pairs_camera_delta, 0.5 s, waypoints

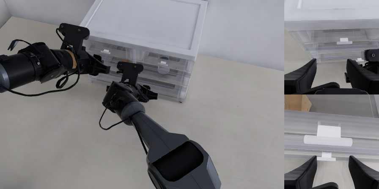R -17 -14 802, 21 -8 97, 97 16 -19, 53. L -146 -97 678, 24 -16 96, 94 29 -19, 50. Camera 692, 0 -56 -83

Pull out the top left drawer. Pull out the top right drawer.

R: position x=-10 y=-1 z=+6 rotation rx=+1.3 ry=-2.4 rz=+1.1 grip=+1 | L: position x=+0 y=+0 z=+0 rotation rx=+0.0 ry=+0.3 rz=+0.2 grip=+1
